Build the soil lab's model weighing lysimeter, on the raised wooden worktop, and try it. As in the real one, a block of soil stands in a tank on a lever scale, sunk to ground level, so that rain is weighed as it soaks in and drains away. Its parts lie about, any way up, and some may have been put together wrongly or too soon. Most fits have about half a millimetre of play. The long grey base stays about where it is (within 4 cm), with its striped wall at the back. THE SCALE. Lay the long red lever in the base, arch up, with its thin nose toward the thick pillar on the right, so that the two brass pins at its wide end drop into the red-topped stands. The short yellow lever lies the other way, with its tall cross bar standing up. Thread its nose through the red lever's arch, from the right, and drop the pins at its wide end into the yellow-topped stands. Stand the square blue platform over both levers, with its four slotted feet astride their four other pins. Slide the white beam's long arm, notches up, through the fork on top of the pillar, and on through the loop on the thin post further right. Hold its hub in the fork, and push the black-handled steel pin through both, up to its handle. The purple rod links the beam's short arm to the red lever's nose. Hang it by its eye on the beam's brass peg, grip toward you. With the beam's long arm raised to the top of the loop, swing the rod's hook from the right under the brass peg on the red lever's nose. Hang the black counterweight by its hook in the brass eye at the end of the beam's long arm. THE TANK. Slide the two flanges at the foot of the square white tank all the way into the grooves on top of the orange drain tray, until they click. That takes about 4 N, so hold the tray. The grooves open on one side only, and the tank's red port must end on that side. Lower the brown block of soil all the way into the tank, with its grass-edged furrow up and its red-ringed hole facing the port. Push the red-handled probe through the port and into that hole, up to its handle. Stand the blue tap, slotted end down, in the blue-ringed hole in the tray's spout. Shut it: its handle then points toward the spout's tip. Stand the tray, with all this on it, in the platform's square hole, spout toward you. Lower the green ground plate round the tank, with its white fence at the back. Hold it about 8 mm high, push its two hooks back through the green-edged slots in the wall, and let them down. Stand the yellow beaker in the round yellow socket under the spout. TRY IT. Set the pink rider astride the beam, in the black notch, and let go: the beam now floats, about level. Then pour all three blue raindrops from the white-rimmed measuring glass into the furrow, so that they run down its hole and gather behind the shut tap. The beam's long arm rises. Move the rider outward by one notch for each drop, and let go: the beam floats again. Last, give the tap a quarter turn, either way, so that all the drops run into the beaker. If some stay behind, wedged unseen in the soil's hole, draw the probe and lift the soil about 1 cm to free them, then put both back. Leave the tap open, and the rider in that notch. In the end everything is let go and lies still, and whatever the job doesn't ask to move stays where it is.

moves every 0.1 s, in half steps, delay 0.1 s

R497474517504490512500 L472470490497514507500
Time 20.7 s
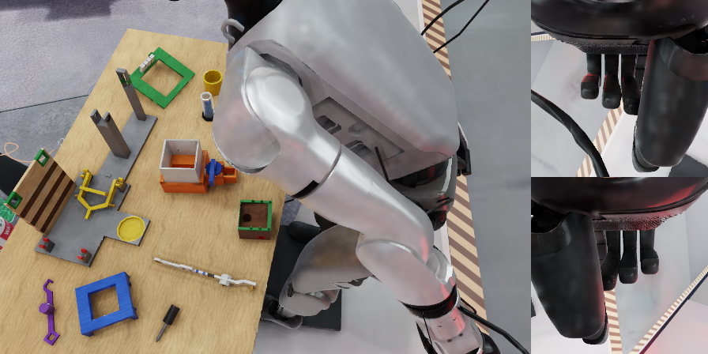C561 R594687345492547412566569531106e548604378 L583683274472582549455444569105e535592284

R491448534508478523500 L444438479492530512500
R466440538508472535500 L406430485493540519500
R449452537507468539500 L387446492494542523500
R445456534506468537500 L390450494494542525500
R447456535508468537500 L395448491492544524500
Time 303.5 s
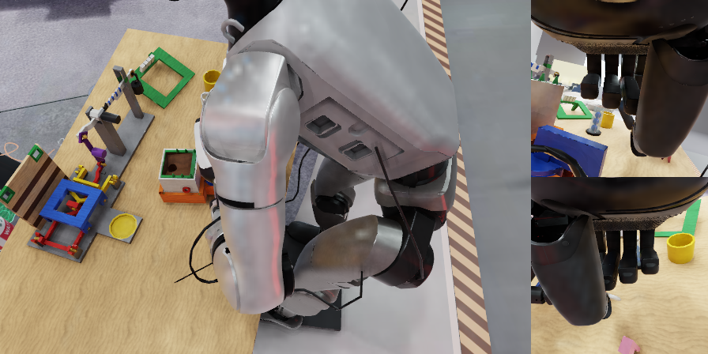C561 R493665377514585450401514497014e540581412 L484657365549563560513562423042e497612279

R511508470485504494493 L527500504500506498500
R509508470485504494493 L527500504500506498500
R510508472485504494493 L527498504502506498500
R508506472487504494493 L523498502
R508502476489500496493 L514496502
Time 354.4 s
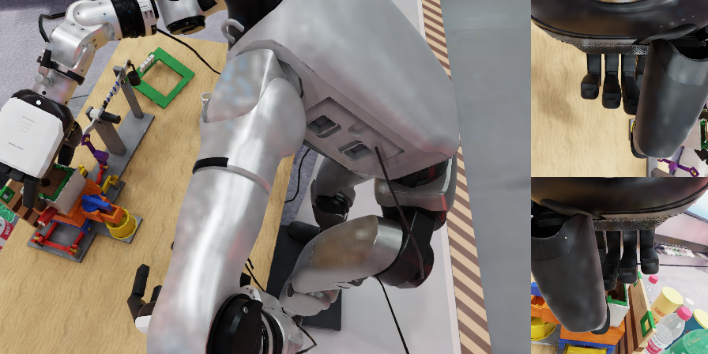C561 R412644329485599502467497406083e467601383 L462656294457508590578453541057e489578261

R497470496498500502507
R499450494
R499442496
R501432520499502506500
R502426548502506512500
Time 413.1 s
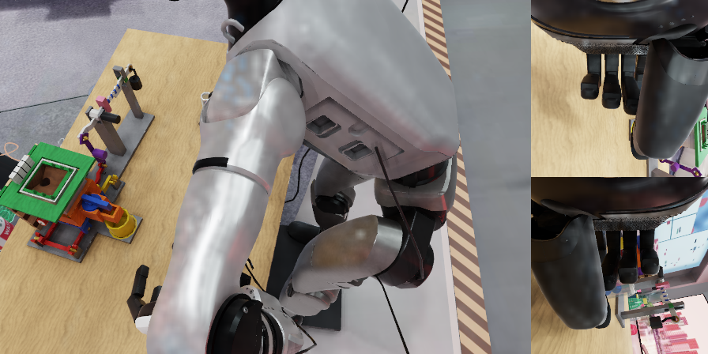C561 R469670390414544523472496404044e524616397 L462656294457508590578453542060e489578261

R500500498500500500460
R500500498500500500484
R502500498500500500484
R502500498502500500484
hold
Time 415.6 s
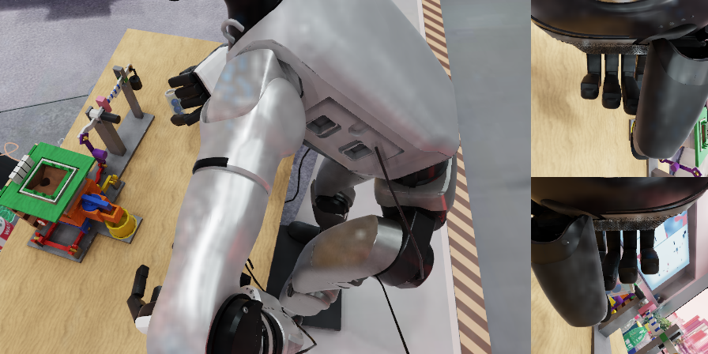C561 R456649371425565490480463409023e516597417 L462656294457508590578453542060e489578261

R459454424479502485490
R459454426482502487490e470504501
R459452424484504487490
R459454424483506483490
R464456427483508483490
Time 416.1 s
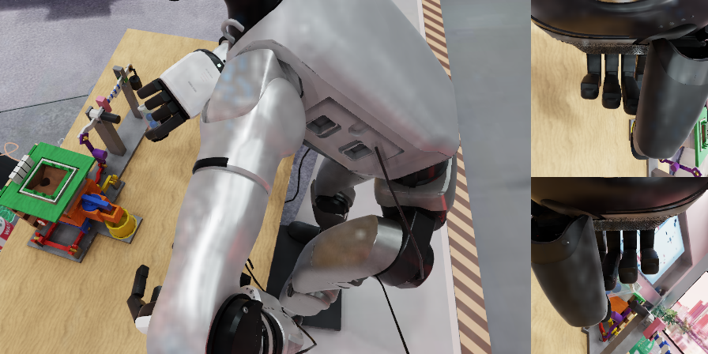C561 R448644356434574486471457415023e511599416 L462656294457508590578453542060e489578261

R460452428483506483490
R457450426485508482490
R456448428485506482490
R456446428485506482490
R452448431485506480490
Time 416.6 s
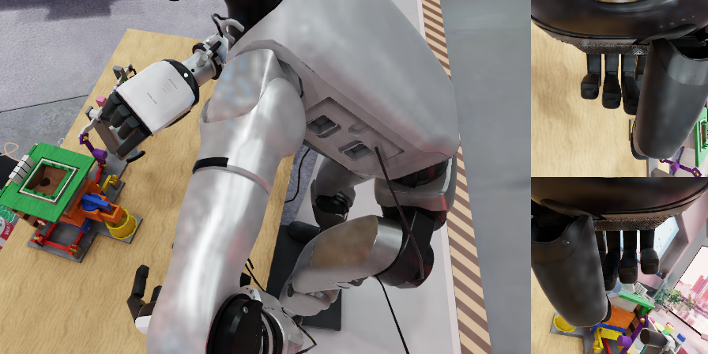C561 R441639342447583483457457421023e503606411 L462656294457508590578453542060e489578261

R452448433485504482490
R451450435485502482490
R447454438485500482490
R446460444485500484490
R457464462487500492490e463512460
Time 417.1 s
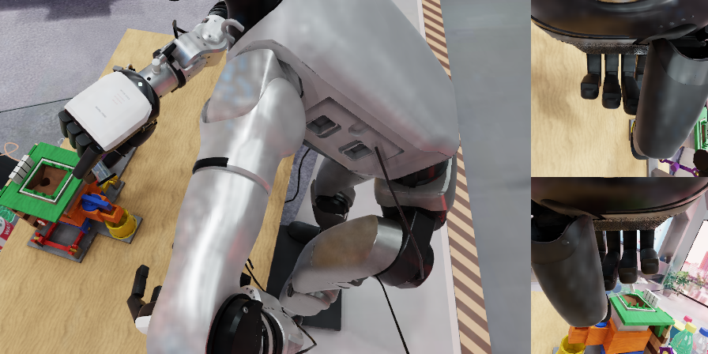C561 R432635328463590476448459425023e492613402 L462656294457508590578453542060e489578261

R461466470487500496490e472508468
R459460472486498500490
R459458470486496500490
R463458472484496503490
R465454473485498505490
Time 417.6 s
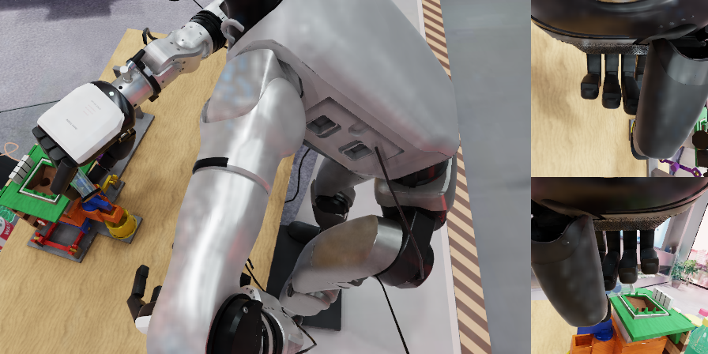C561 R428636323472592472446460426023e486614396 L462656294457508590578453542060e489578261

R468452477485498507490
R468452481487498506490
R468454481487498506490
R470456479487498506490
R472456478487498508490
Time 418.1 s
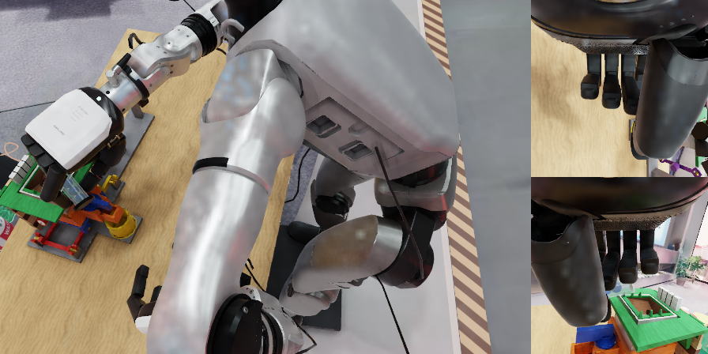C561 R426637320476592468445460427023e484614394 L462656294457508590578453542060e489578261

R475452484488500510490
R478450487490500512490
R478448489490500512490
R480448489490500512490
R480450489490500512490
R480448489490500512490
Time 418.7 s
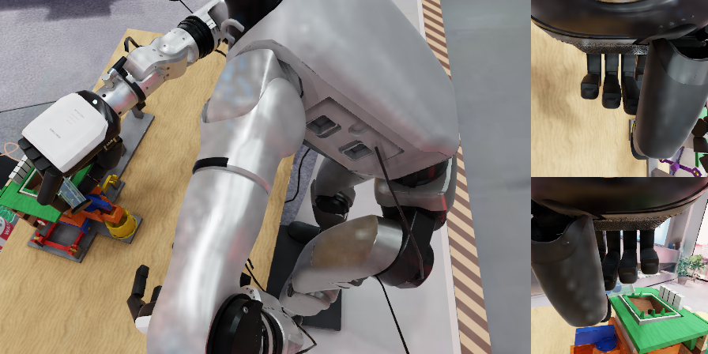C561 R424636319475591466445458427023e483613393 L462656294457508590578453542060e489578261

R484458490491500510490
R491470493495500505490
R495484497
R498494498
hold
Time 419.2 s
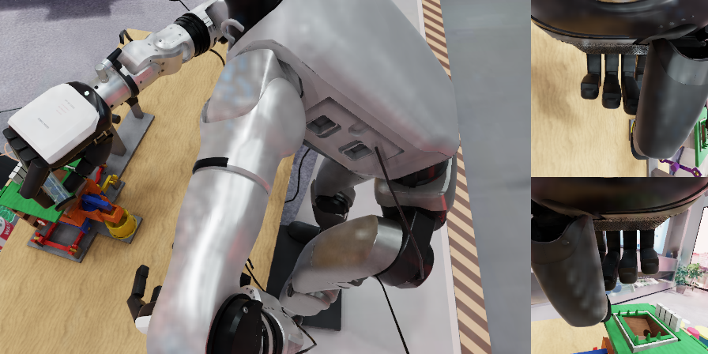C561 R422631318472589463447454429023e482613392 L462656294457508590578453542060e489578261

hold
hold
hold
R498506502490498491490
R498510502481498485490
R496512503474498480490
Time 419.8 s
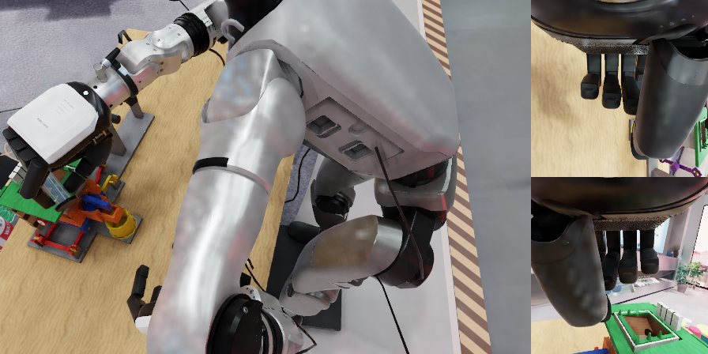C561 R422632318476588460446453430023e482613392 L462656294457508590578453542060e489578261

R496514503474498478490
R498516502478498479490
R498514502481498481490
R498508502481500483490
R500502502481500481490
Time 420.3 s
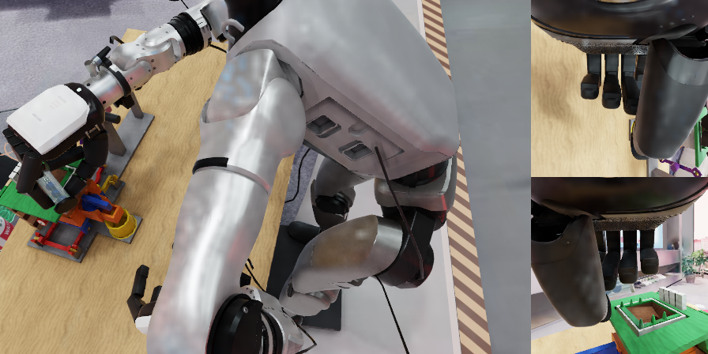C561 R421635319488584447439451437023e482613393 L462656294457508590578453542060e489578261

R500496502481500483490
R500498502481500483490
R500496500484500487490
R500496500484500487490
R500494500486498490490
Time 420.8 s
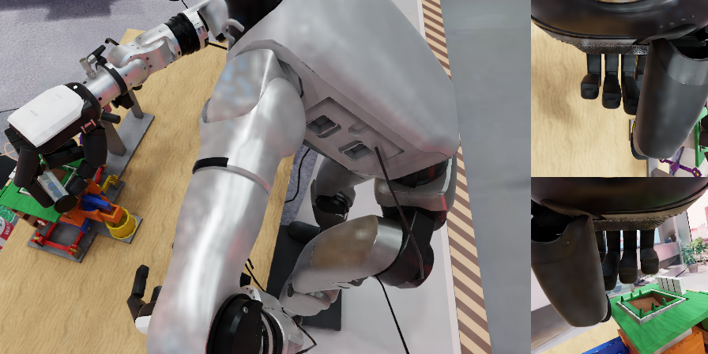C561 R421636319496578438434451443023e482613393 L462656294457508590578453542060e489578261

R500494500488498490490
R500494500488500492490
R500494500488500492490
R500492500488500492490
R500494500488500492490
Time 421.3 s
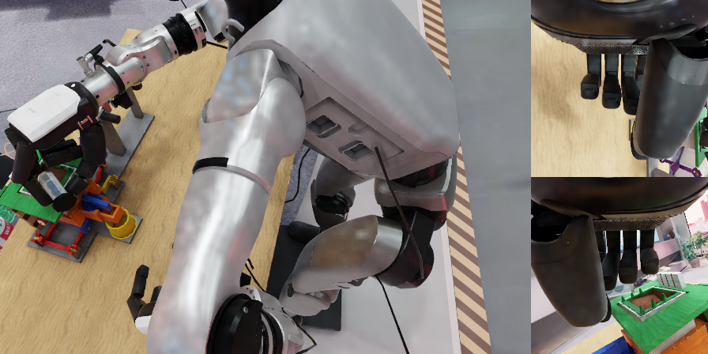C561 R421636319502574432431452446023e481613393 L462656294457508590578453542060e489578261

R498492502488500492490
R498492502488500492490
R498488502486500490490
R496488503484500488490
R496486503479498483490
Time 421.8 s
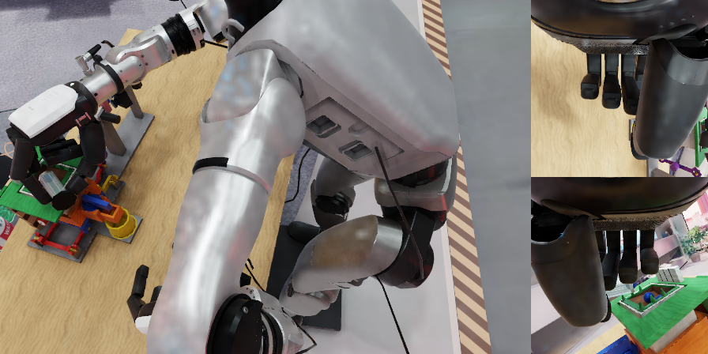C561 R421635319505569428428452449023e481613392 L462656294457508590578453542060e489578261

R497486505476498480490
R497486507474500478490
R497486507474500478490
R497488505481500485490
R498492502490498491490
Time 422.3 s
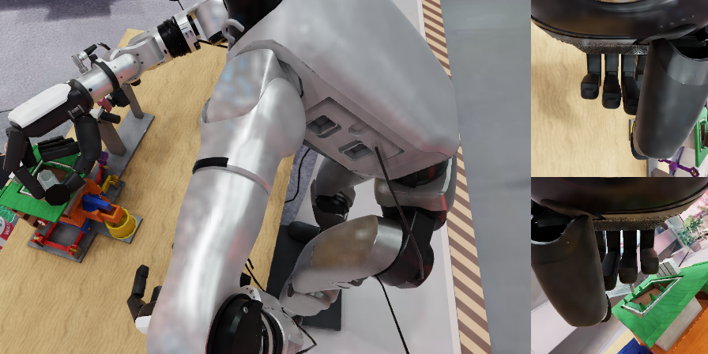C561 R420633320514555418422455457023e480612391 L462656294457508590578453542060e489578261

R500494502
R502494500
R502496500
R502496500
hold
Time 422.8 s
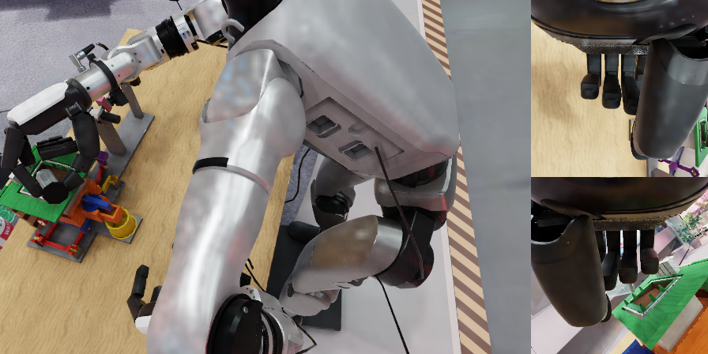C561 R420633320515554417421456457023e479612390 L462656294457508590578453542060e489578261

hold
hold
hold
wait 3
R509494503510508509490
R515490504519518519490
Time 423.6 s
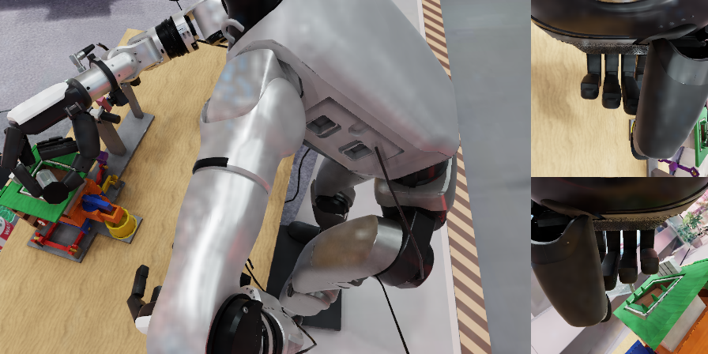C561 R420633320515554417421456457023e481613391 L462656294457508590578453542060e489578261

R521482503527522528490
R514474502528526534490
R513472508526526536490
R514478512528526536490
R519482515529524538490
